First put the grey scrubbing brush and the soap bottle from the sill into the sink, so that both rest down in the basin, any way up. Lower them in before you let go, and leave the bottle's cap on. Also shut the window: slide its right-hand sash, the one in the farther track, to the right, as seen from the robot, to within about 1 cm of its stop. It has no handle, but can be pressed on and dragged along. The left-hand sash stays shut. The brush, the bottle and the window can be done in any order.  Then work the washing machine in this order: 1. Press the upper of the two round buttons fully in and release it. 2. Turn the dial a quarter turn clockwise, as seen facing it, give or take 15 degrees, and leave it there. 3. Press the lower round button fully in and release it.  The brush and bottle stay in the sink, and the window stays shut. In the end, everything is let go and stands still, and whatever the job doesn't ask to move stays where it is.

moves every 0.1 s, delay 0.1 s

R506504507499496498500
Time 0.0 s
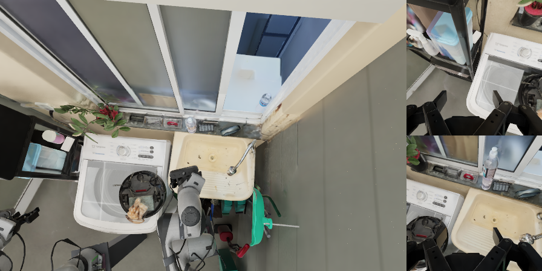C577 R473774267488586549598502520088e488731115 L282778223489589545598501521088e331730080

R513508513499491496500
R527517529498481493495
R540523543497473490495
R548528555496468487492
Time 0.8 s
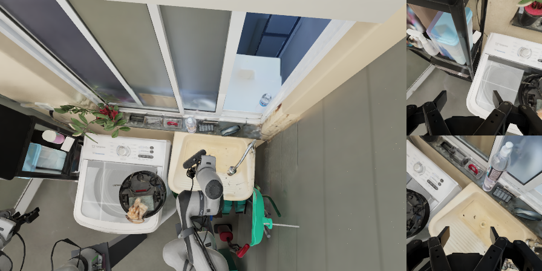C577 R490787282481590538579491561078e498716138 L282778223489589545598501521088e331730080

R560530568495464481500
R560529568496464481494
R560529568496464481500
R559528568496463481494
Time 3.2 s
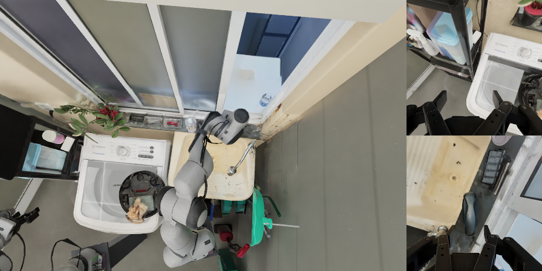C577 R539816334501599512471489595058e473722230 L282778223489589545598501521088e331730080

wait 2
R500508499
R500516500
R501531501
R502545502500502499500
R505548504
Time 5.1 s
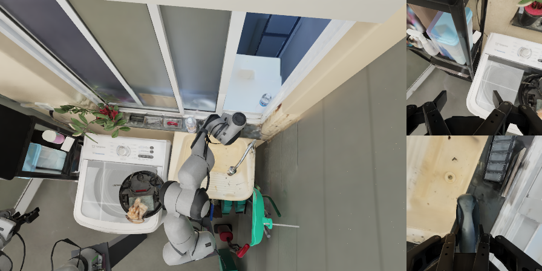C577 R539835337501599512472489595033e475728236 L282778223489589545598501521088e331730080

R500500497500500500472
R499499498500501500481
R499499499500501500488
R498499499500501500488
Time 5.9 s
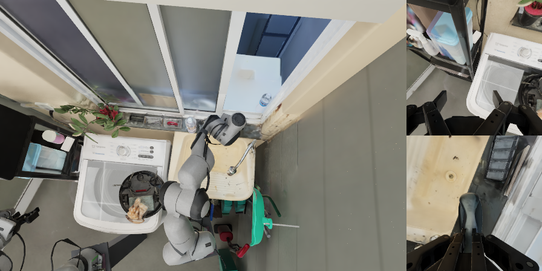C577 R540836336502599512473489596013e475727236 L282778223489589545598501521088e331730080

hold
R500488498
R501478496
R496462484499501501490
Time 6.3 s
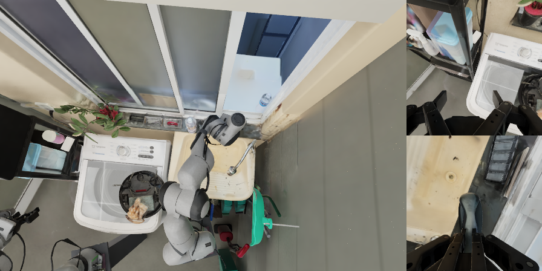C577 R539834336503599512473489596013e474726234 L282778223489589545598501521088e331730080

R491450471
R478460447496504503490
R467474428495507504490e507451430
R458496415494508505490e514452423
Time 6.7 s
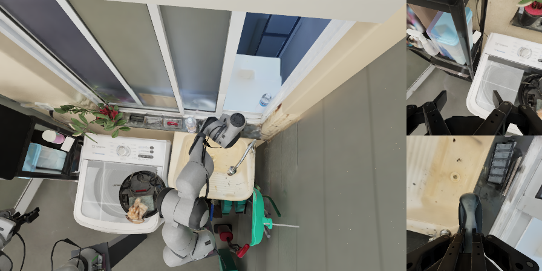C577 R538824329505599510475491596013e474719226 L282778223489589545598501521088e331730080

R455511410494509505490
R459533422496508505490
R464551434498508505490
R478568457499506504490
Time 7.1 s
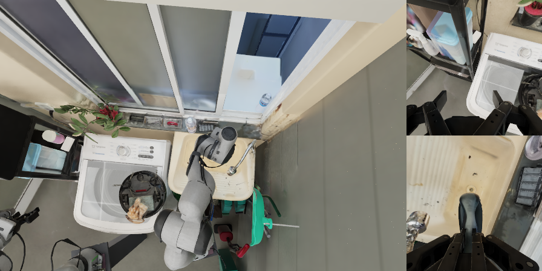C577 R526828306503600502483498599013e476709209 L282778223489589545598501521088e331730080

R492579476499505501490
R502586495499505500490
R512592506498503498490
R519597510497503497490e487555583
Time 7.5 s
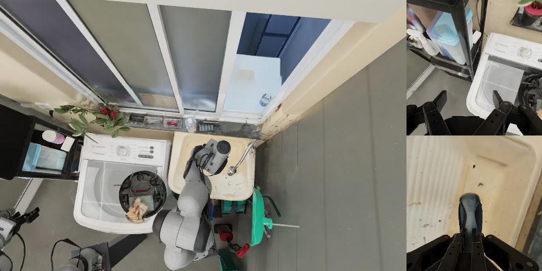C577 R517849296497600503488497599013e475711213 L282778223489589545598501521088e331730080

R521600512497502497490e498562582
R520600514498501498490
R519600515
R517593514
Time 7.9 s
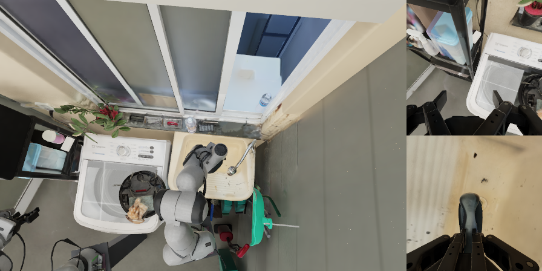C577 R518876295500600500490500600013e473724232 L282778223489589545598501521088e331730080

R515587513
R514571513e526555539
R513557513e526546529
R513543512
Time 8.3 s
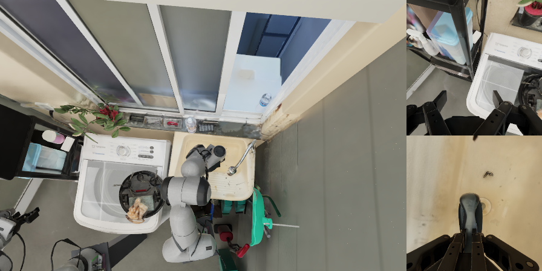C577 R519900296501600499490501599012e477740245 L282778223489589545598501521088e331730080

R514534509
R513524507
R512518506
R511514505
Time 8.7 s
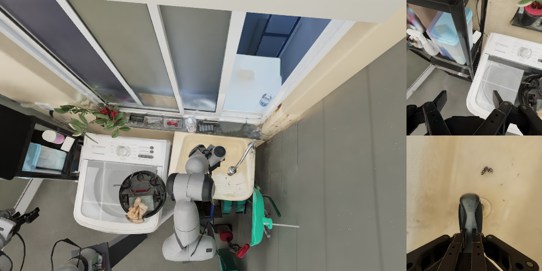C577 R520905298500600500491500600012e480745248 L282778223489589545598501521088e331730080

R511512504
R511512503
R511512502
R509512501
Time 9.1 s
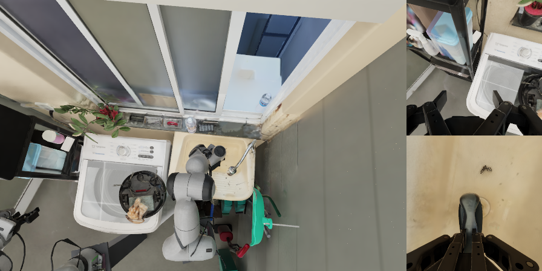C577 R520906299500600500490500600012e481746249 L282778223489589545598501521088e331730080

R506509501
R502506501
R499501501
R496498501
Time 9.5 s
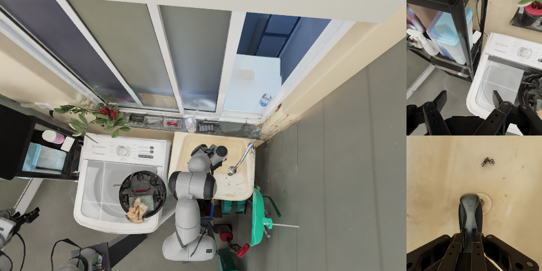C577 R523909299501600500490500599012e483748250 L282778223489589545598501521088e331730080

R496497500
R497497499
R498497498
R498497498
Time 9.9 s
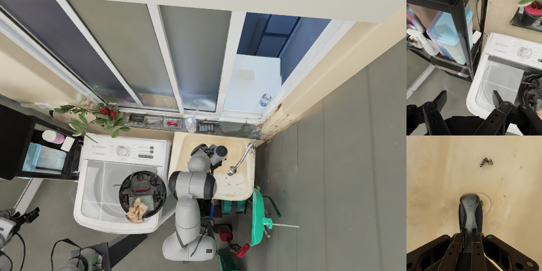C577 R523909299500600500490500600012e483749250 L282778223489589545598501521088e331730080

R498497498
R499497499
R499496499
R499496499
R500497499
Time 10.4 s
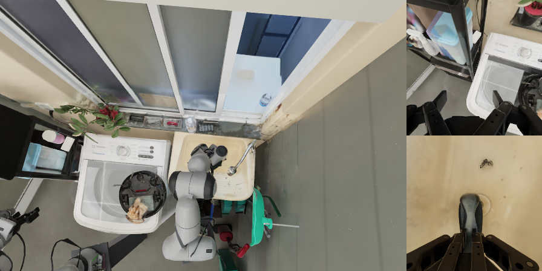C577 R522909299500600500490500600012e483749250 L282778223489589545598501521088e331730080

R500498498
R501499497
R501499496
R501500496
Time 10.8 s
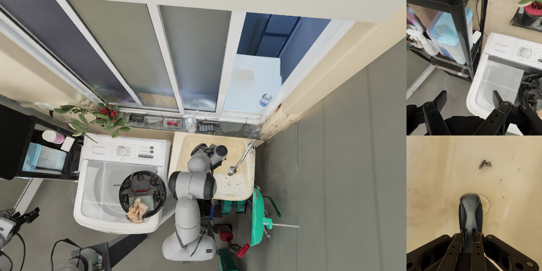C577 R522909300499600500490500600012e482748250 L282778223489589545598501521088e331730080

R500500497
hold
hold
hold
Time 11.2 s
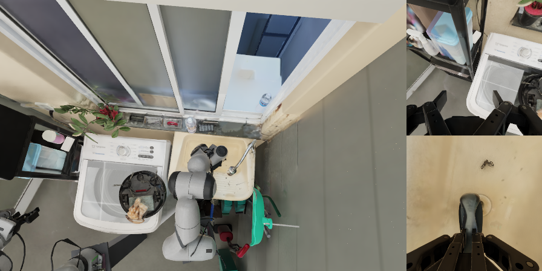C577 R522909299500600500490500600012e482748250 L282778223489589545598501521088e331730080

hold
R501500501500500499532
R501500501500500499532
R501500501500500499531
R500500500500501500523
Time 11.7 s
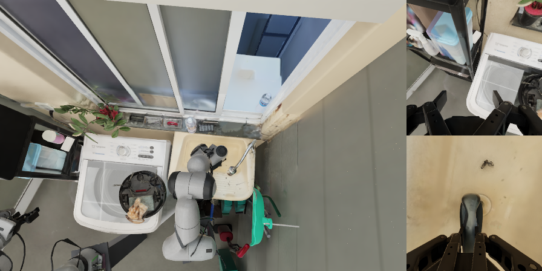C577 R522908299500600500490500599026e482748250 L282778223489589545598501521088e331730080

R500501500500501500514
R501501500500501500506
hold
hold
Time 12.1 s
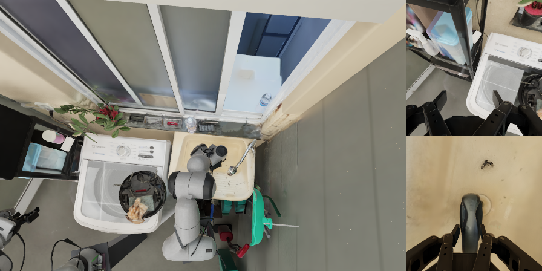C577 R522908299500600500490500599044e482748250 L282778223489589545598501521088e331730080

hold
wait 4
R500490500
R500479500
R499452500
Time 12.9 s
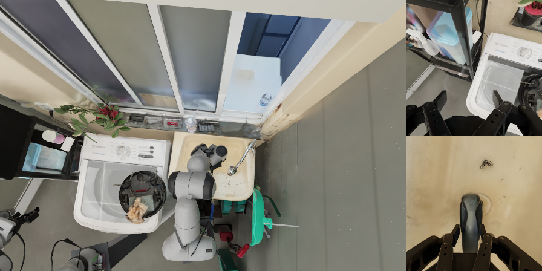C577 R523908299500600500491500600044e481747249 L282778223489589545598501521088e331730080

R497427499
R490408500500502503500e491431451
R483397500501505506500e495425441
R476395501503510510507
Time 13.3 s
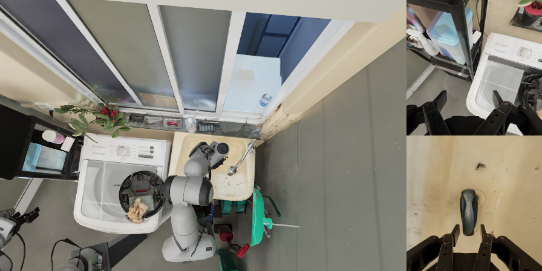C577 R524891302501600501493499600044e479736242 L282778223489589545598501521088e331730080

R474397502504513513507
R469401505506517516511
R466405508506520518506
R464407511507522519511
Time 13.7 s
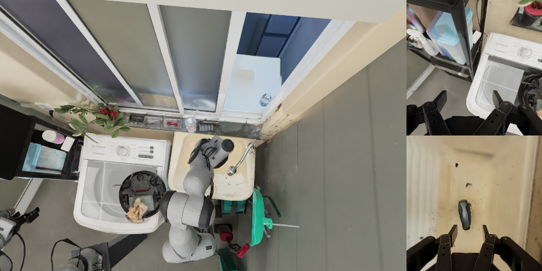C577 R518861306489599508508493599055e479719225 L282778223489589545598501521088e331730080

R463408514507523519506
R462408516508524520511
R461409517508524520506
R462409517509524521511
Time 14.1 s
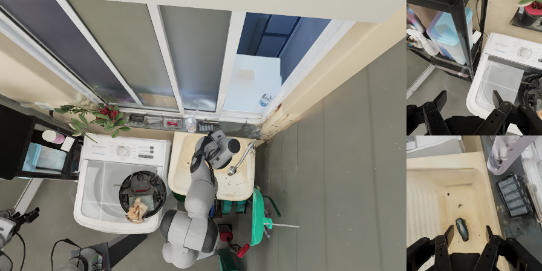C577 R507831312472593522537489592070e482708206 L282778223489589545598501521088e331730080

R463410517509524521506
R464410517509524521511
R464410517508524520506
R465415517507523519510
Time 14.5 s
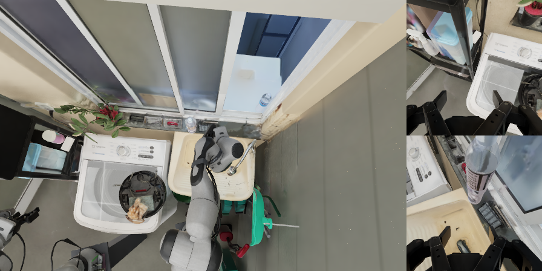C577 R499808319463585538559490580079e484704192 L282778223489589545598501521088e331730080

R466419516507521518505
R473438513506517514506
R482455511505513510500
R490477507503508505500
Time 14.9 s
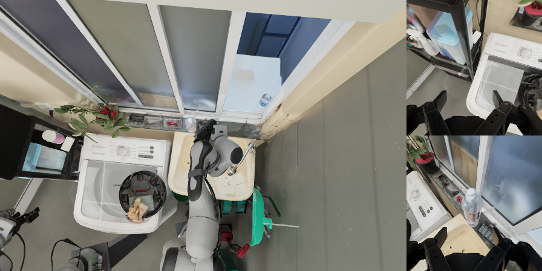C577 R490784323457575551574497567088e485703180 L282778223489589545598501521088e331730080

R495491505502505502500
R498499504501503500500
R498501505
R498500505
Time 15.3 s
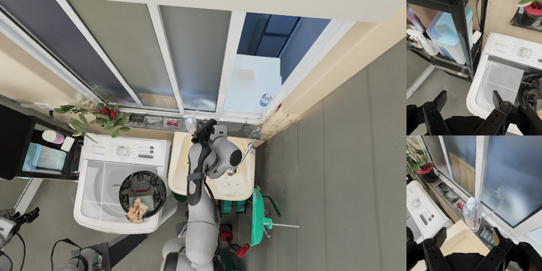C577 R489781323457573554578500563089e485703177 L282778223489589545598501521088e331730080

R499499505
R499499504
R499500503
hold
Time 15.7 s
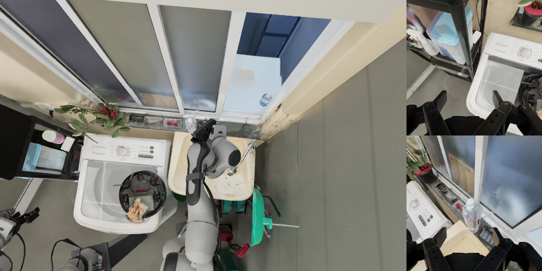C577 R488780324458572555578498562089e485703178 L282778223489589545598501521088e331730080

hold
hold
hold
R497506505
R494512509
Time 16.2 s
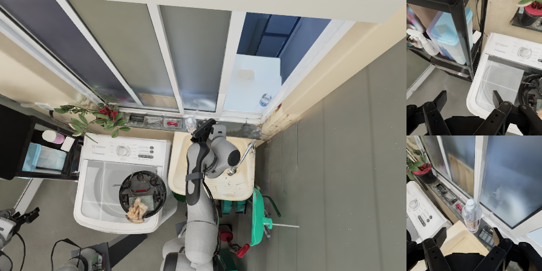C577 R488780324458572555578498562089e485703178 L282778223489589545598501521088e331730080

R487524518
R483534526
R480542531
R480544535500498497500
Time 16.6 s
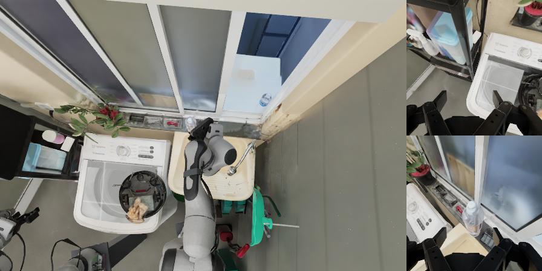C577 R484786328457571555579500561089e484703182 L282778223489589545598501521088e331730080

R484537534501498497500
R488530532501498497500
R492521528502498498500
R495515524502498498500
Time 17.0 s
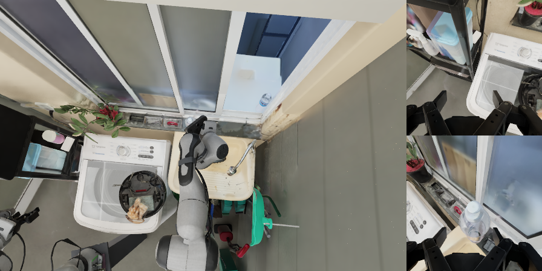C577 R477799335458572555579500561089e480704194 L282778223489589545598501521088e331730080

R498507519502498498500
R500502514502498498500
R501499511
R502497509
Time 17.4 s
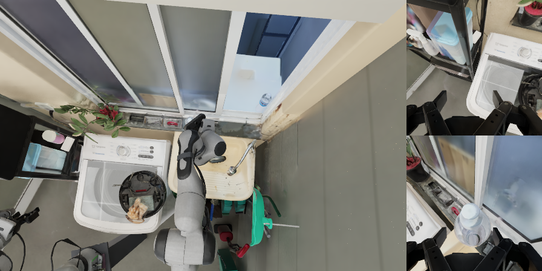C577 R476801338458573555579500561089e479705198 L282778223489589545598501521088e331730080

R502498509502498499460
R502498508502498499460
R502499507501499499460
R502500505500499499460
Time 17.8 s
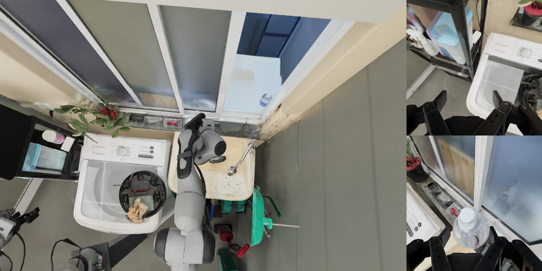C577 R476800339458572555579498562072e479705199 L282778223489589545598501521088e331730080

R501501503500499500460
R501501501500499500460
R501501499500499500460
R501501499500499500460
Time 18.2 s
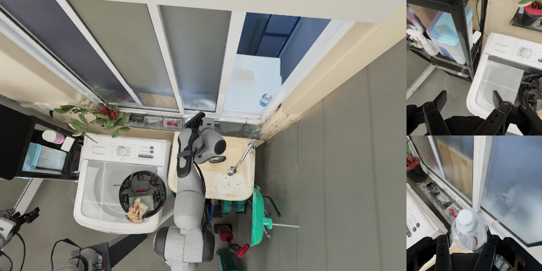C577 R477800340459572556579498562059e478706199 L282778223489589545598501521088e331730080

hold
hold
hold
hold
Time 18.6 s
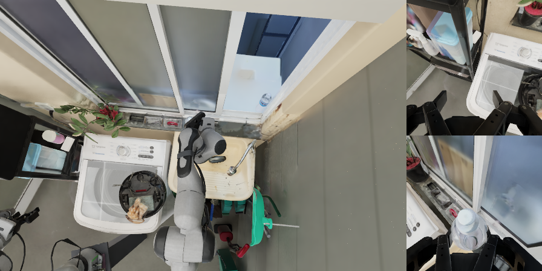C577 R477800340458572555578497562058e478706200 L282778223489589545598501521088e331730080

R500490497
R500480495
R504467478498502500490
R508454461496503501490
R513459435495505503490
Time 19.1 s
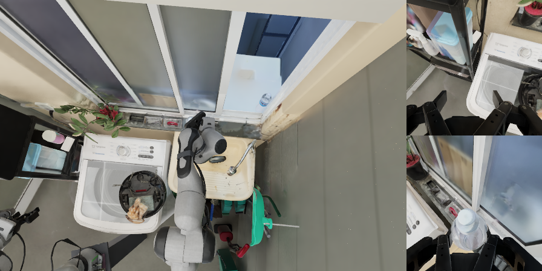C577 R478799339460574554578497562058e479705197 L282778223489589545598501521088e331730080

R517469412494507505490
R521496405494510506490
R521518407494512506490
R518540431496515505490
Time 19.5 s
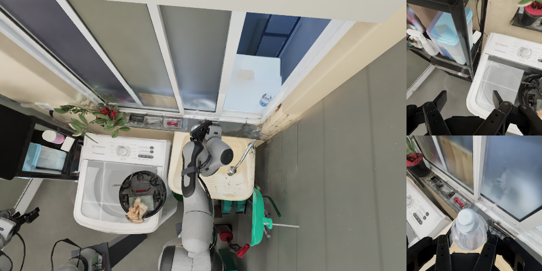C577 R487795322462577552582502557058e484703182 L282778223489589545598501521088e331730080

R518555456499517503490
R516563480501518502490
R515568496503517501490
R517570506503517500490
